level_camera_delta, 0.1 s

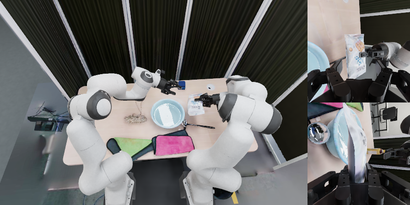R 306 986 668, -90 42 14, -39 -91 16, 27. L 156 913 711, 88 46 -12, 46 -89 -4, 68. Camera 1186, -1 83 56, 100 1 0

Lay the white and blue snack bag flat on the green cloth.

R506493505502505498499 L503497477501504499501
